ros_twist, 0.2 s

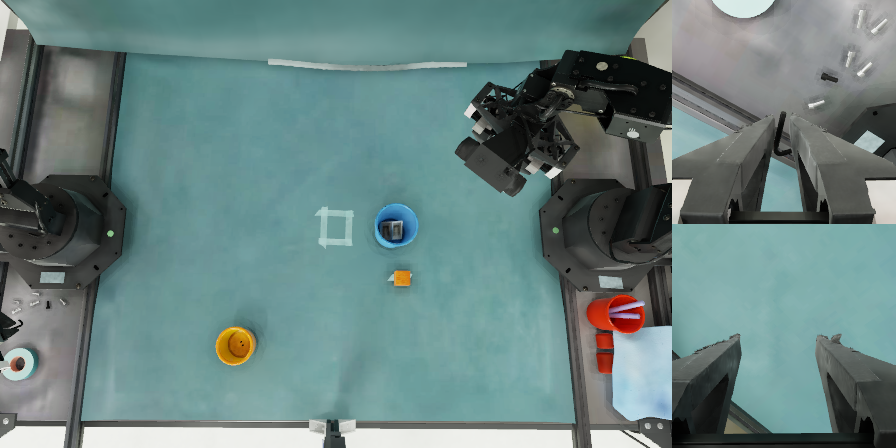R 107 -256 155, -2 -1 -100, 65 76 -2, 40. L -164 492 108, -3 1 -100, 84 54 -2, 7. Camera -146 3 788, 21 -1 -98, 1 -100 1

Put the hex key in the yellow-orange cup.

right_twist: {linear: {x: 0.000, y: 0.000, z: 0.000}, angular: {x: 0.00, y: 0.00, z: 0.00}}
right_gripper: {position: 0.040}
left_twist: {linear: {x: -0.019, y: -0.224, z: 0.009}, angular: {x: -0.02, y: -0.04, z: 1.08}}
left_gripper: {position: 0.000}
